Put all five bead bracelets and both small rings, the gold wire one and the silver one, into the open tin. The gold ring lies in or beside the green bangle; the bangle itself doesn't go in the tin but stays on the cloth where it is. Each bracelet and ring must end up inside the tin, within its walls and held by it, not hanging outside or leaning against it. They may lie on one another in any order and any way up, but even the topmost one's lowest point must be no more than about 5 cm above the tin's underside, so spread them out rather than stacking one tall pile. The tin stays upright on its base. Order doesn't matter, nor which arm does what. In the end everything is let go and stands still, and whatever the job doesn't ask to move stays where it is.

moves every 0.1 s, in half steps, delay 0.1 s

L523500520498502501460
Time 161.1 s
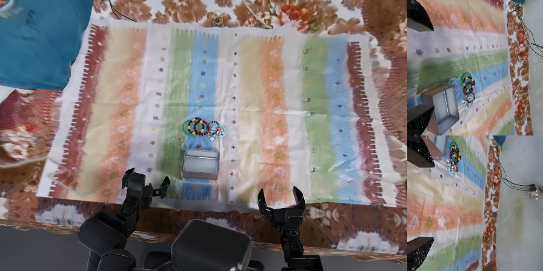C568 R575792328493530595600498508082e579764181 L463787337518556581597502477083e431779224

L545500541495504503460
L558494550496504500460
L560488554497504499462e510512608
L559494552494506501479
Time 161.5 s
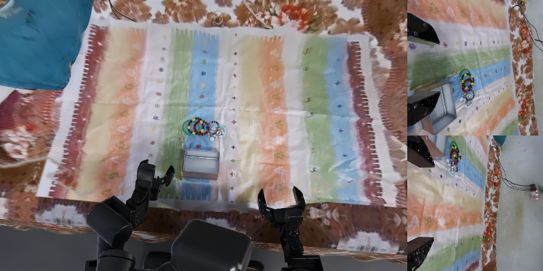C568 R575792328493530595600498508082e579764181 L471788344518560578597502476045e436782237

L556496554492508502489
L539494537496506500500
L540496534496506502500
L548500542493506503500e507484574
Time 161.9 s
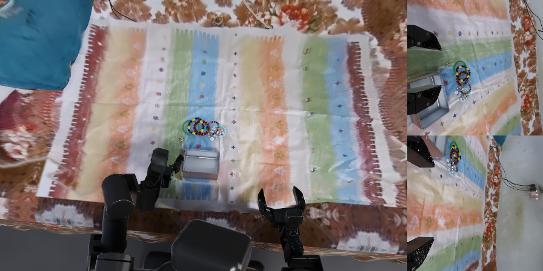C568 R575792328493530595600498508082e579764181 L481787353520563575596502472029e436781255

L560498549492508502500e514480584
L537496533496504500500
L539496533495504503500
L548500542493506503500e504470571
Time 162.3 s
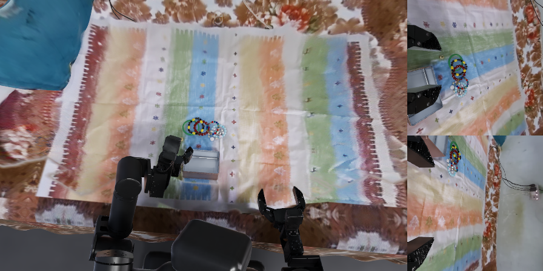C568 R575792328493530595600498508082e579764181 L489787361521567571595502469029e439778268

L561496551492508502500e497460579
L533498533495504503500
L537504532495506503500
L547512540490506502500e503462558
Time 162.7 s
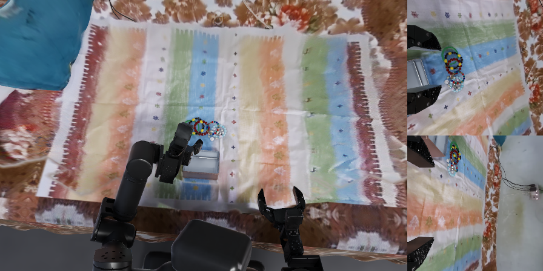C568 R575792328493530595600498508082e579764181 L498788369523571566594502465029e440772281

L555512547491506504500e502452567
L531506534495504504500
L529520529495504504500
L536538534493506503500
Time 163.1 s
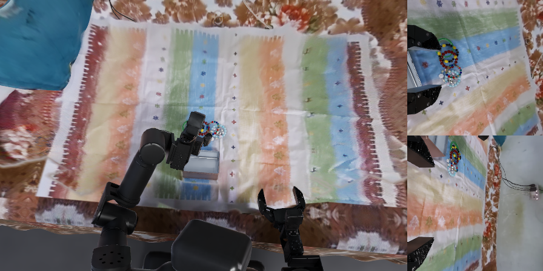C568 R575792328493530595600498508082e579764181 L507790376524575561592502462029e442766290

L544546537491506504500e502458543
L525526526495502503500e487462534
L516532521495504504500
L522550525493504503500
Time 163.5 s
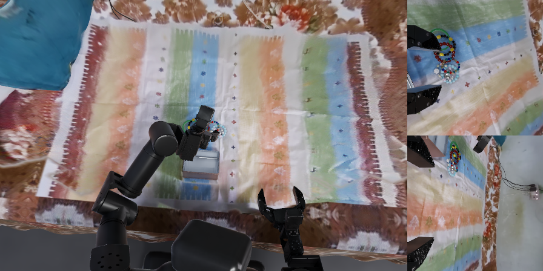C568 R575792328493530595600498508082e579764181 L514798382525579556591500459029e443760297

L526562528493504503500
L519538518e509478520
L517538518497502503500e514476520
L523550527495504504500
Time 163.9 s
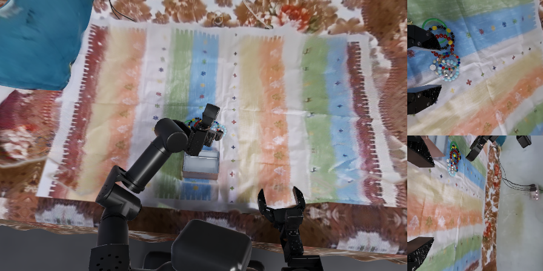C568 R575792328493530595600498508082e579764181 L519808386526581552590499456029e446756301

L523556527494504505500
L517536518
L512528516
L514530516
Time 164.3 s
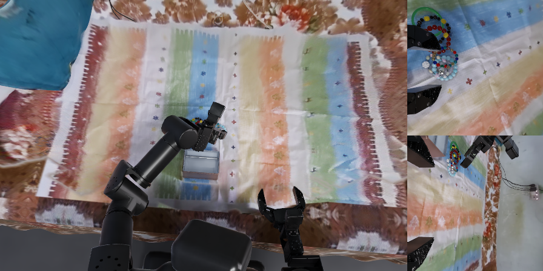C568 R575792328493530595600498508082e579764181 L523817391526583549589500454029e452752304

L512530512
L511522510
L509518509e509484511
L506514508e507484510
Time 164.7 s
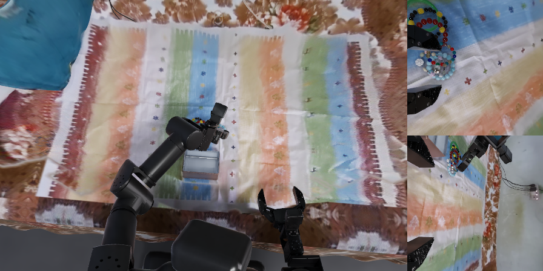C568 R575792328493530595600498508082e579764181 L526822393526583549589499455029e457751305

L502512508
L503512507
L507510506
L505510506
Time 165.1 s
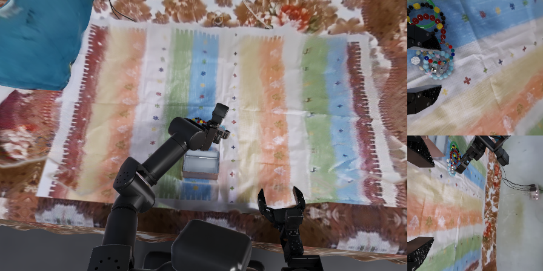C568 R575792328493530595600498508082e579764181 L527825394525583549589500454029e459749306

L503506505
hold
Le498490505
Le498490505
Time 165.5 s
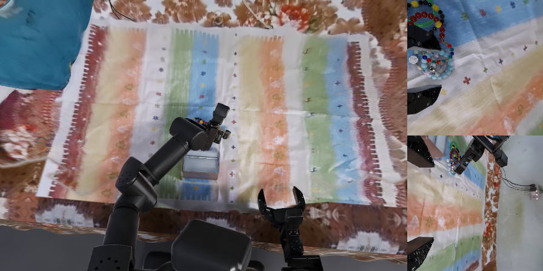C568 R575792328493530595600498508082e579764181 L528826394526583549589500454029e460748306

L495500504
L495500503
hold
hold
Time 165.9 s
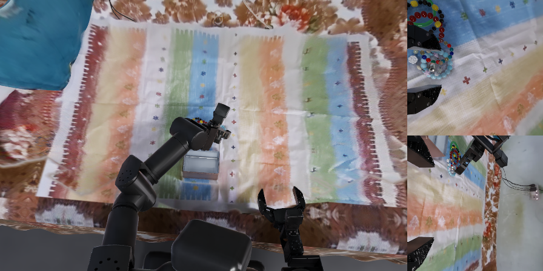C568 R575792328493530595600498508082e579764181 L528826395525583549589500454029e459748307

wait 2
L498512496
L498520492
L497524488
L498516490
L498514496
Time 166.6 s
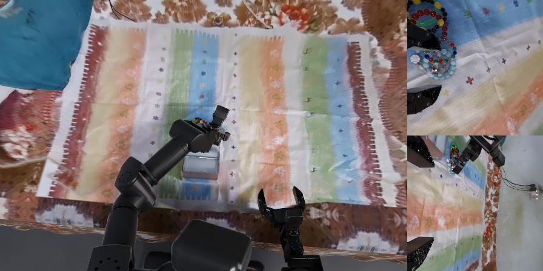C568 R575792328493530595600498508082e579764181 L527829393525583549589500455029e459749306

L499516498
L497518499
L501518497e503494503
L501516497e502494504
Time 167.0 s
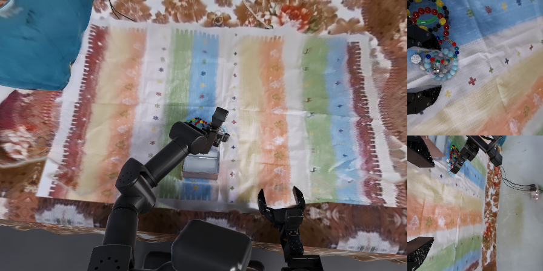C568 R575792328493530595600498508082e579764181 L527832393526583549589500455029e459750306

L496508502
L496502502
hold
hold
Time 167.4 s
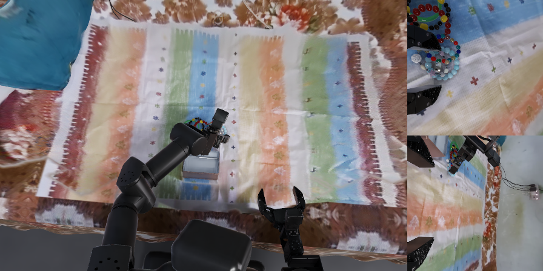C568 R575792328493530595600498508082e579764181 L527833393525583549589500454029e459749306

hold
L499500503500500500471
L499500503500500500471
L500500500500500500479
L502500499500500500481
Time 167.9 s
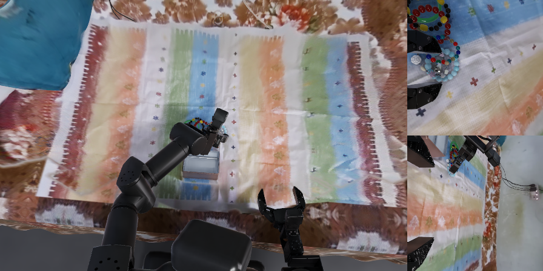C568 R575792328493530595600498508082e579764181 L527833393525583549589500455020e459749306

L502500499500500500481
L500500500500500500481
L499480498
L500462496
L497442493500498500490
L495432489500494500490
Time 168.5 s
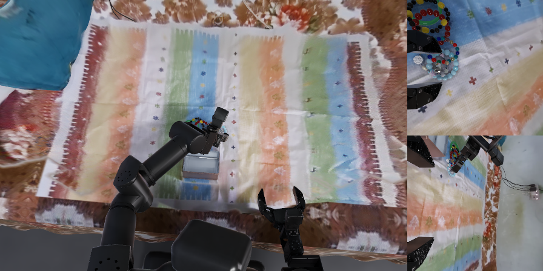C568 R575792328493530595600498508082e579764181 L527828392524584549589501455020e456748306

L492428482501492497490
L490428474501490497490
L493462481499494498490
L503490492
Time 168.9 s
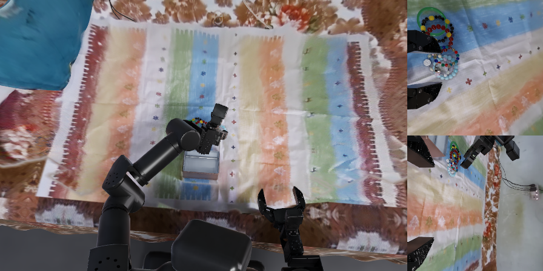C568 R575792328493530595600498508082e579764181 L524814389521583551592501461020e450749306

L498504496
hold
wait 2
L486502474498492501490
L471500447498484501490
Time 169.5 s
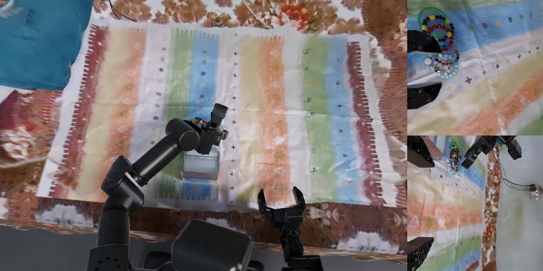C568 R575792328493530595600498508082e579764181 L524814387521583551592501462020e449750305

L470504435497482499490
L469504433497482497490
L469504433497480497490
L467504434497478499490
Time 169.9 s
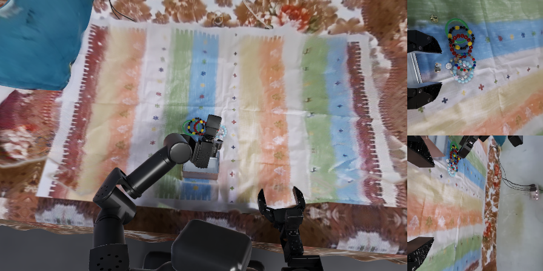C568 R575792328493530595600498508082e579764181 L517813375513584553597501475020e442759297

L481504454497486499490
L488530468497492499490
L484552474500492500490
L483562468498492501490
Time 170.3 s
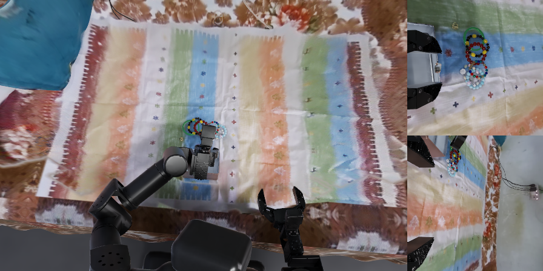C568 R575792328493530595600498508082e579764181 L512817367508584553599500485020e438765290

L492538477
L498530492
L501532502
L497540497
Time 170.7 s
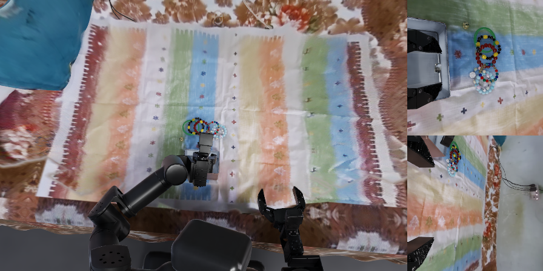C568 R575792328493530595600498508082e579764181 L511825363507585553599500487020e437768286

L499532498
L501524497
L502520499
L502518499
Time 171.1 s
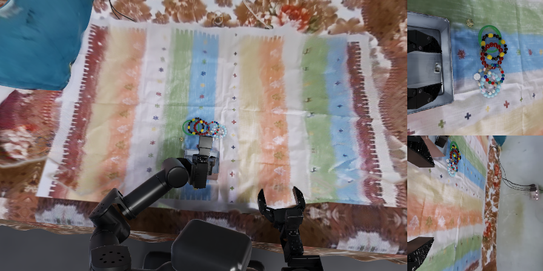C568 R575792328493530595600498508082e579764181 L511831363507585552599500487020e437769285

L500516500
L502516499
L502518499
L502512499
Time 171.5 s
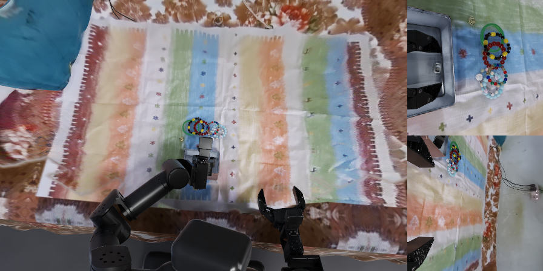C568 R575792328493530595600498508082e579764181 L511833363507585552599500487020e437769285

L500506500
L500500500
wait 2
L500502500500500500515
L500502500500500500515
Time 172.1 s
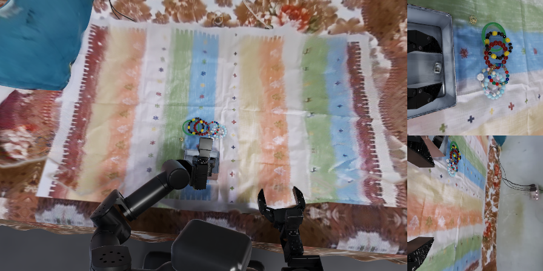C568 R575792328493530595600498508082e579764181 L511834363507585552599500487020e438769284

L500500500500500500513
L500500500500500500506
hold
hold
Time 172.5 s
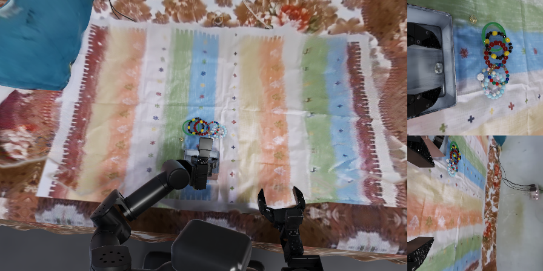C568 R575792328493530595600498508082e579764181 L511834363507585552599500487033e438769285

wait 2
L500460500494500501500
L500418500487498501500
L486404531487498500500
L465420549482498499500
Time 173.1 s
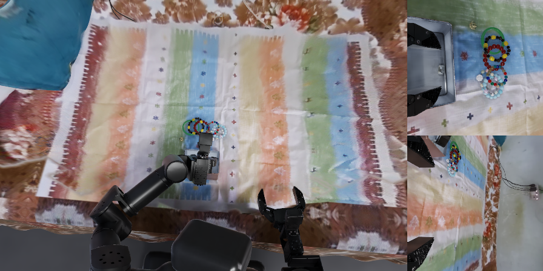C568 R575792328493530595600498508082e579764181 L510826362506589546599500488033e438767288

L444456561483494501500
L447480562487496501500
L447496553486498502500
L468496535492498502500
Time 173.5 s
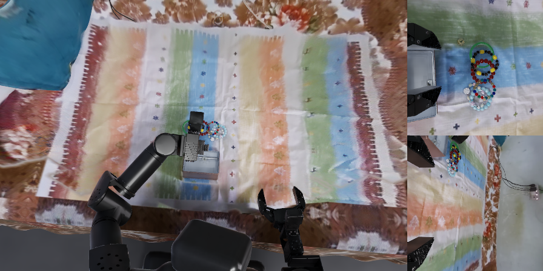C568 R575792328493530595600498508082e579764181 L498819374504594533599500490033e439757298

L471508533494498501500
L468528535489498501500
L453530541488496503500
L473516528493498503500e515462528
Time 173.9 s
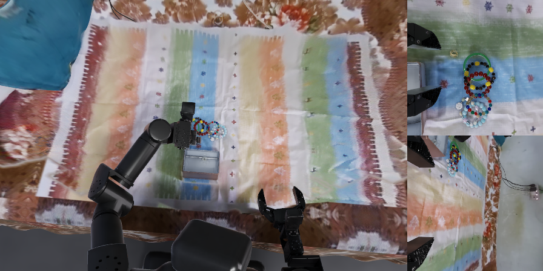C568 R575792328493530595600498508082e579764181 L493822379504596528600499491033e441751303

L482516519
L488524517498500501500
L483526515
L488518512
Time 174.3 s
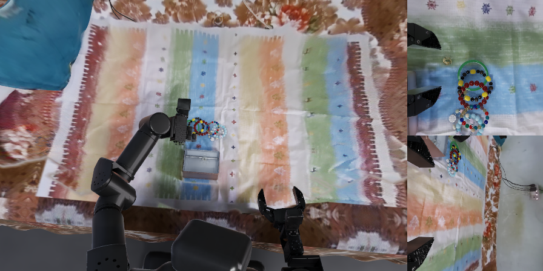C568 R575792328493530595600498508082e579764181 L489827383503597525600499492033e444746307

L491514509498500501500
L493512508
L493510508
L494510507
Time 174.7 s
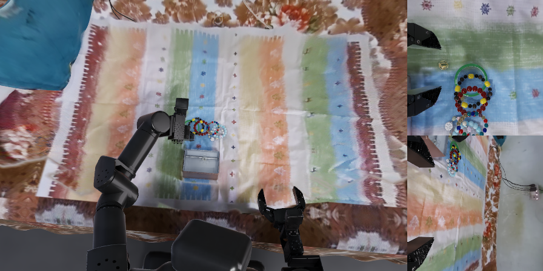C568 R575792328493530595600498508082e579764181 L487830385503597524600499492033e446744308

L494510507
L495508509
L498504505
hold
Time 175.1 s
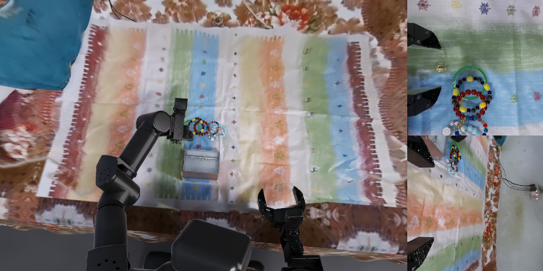C568 R575792328493530595600498508082e579764181 L486832386502597524600499492033e447743309

Le507490506
Le507490506
L497498503e509492505
Le508494503
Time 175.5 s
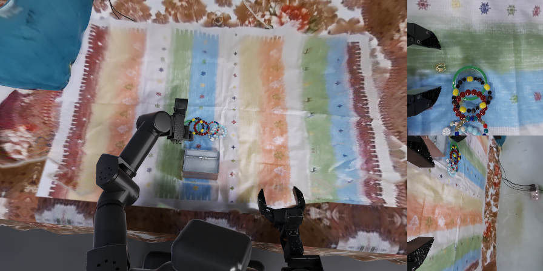C568 R575792328493530595600498508082e579764181 L486833386502597524600500492033e447743309

hold
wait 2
L501508502
L503516501
L502518499
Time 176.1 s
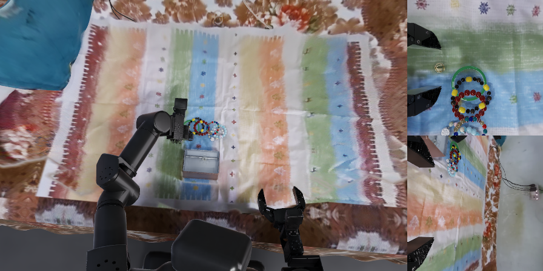C568 R575792328493530595600498508082e579764181 L486834386502597524600499492033e447742309

L502512499
L500514500e515494504
L502516499e517494503
L502514499
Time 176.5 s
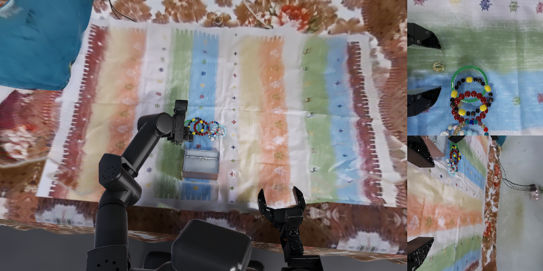C568 R575792328493530595600498508082e579764181 L486837386502597524600500492033e449743309

L502510499
L500506500e514496502
Le512494503
Le512494503
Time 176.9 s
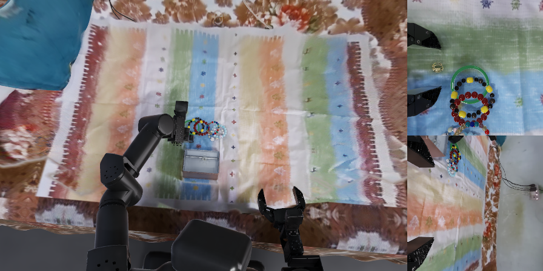C568 R575792328493530595600498508082e579764181 L486838386502597524600500492033e450743309

Le512494503
Le512496503
Le512496503
Le512496503
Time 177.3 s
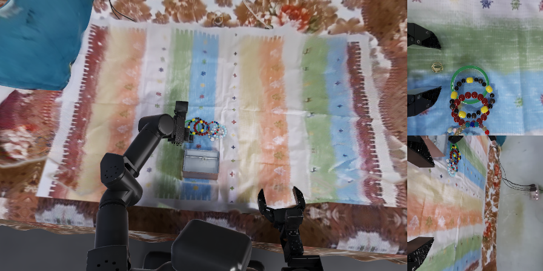C568 R575792328493530595600498508082e579764181 L486838386502597524600500492033e450743309

Le512496503
Le512496503
L502500499498500501467e511494504
L502500499498500501467e511494504
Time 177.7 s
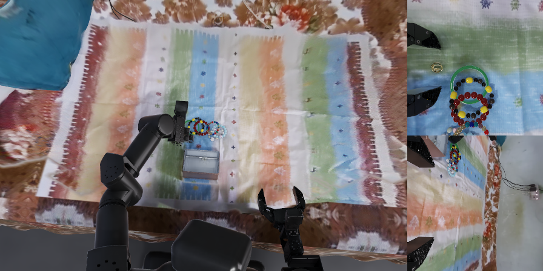C568 R575792328493530595600498508082e579764181 L486838386502597524600500492029e450742309

L503498501500502500475
L500500500500500500486
L498500501500500500486
L501498502500500500486
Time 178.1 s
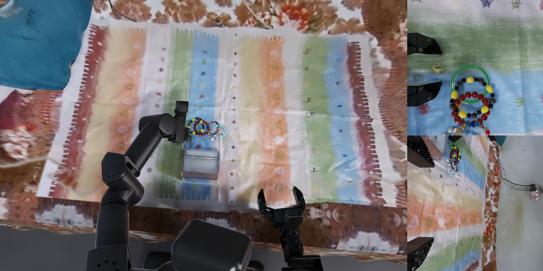C568 R575792328493530595600498508082e579764181 L486839386502597523600500492015e450742310

L502474499
L503452497
L510430493
L513422485
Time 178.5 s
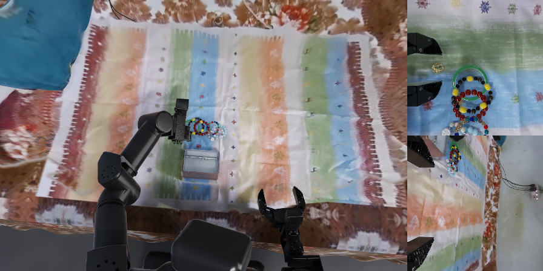C568 R575792328493530595600498508082e579764181 L486832386501597523600501492015e447742310

L518414483
L520412482
L513448490
L507484497
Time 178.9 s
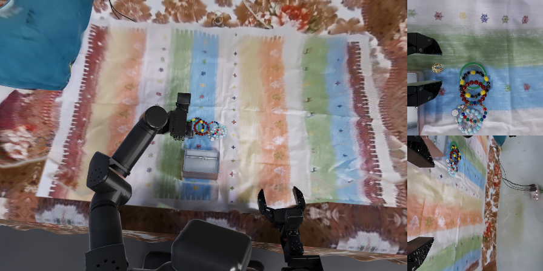C568 R575792328493530595600498508082e579764181 L489815382501597523600500492015e441742309

hold
hold
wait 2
L518498476
L538496454500502500490
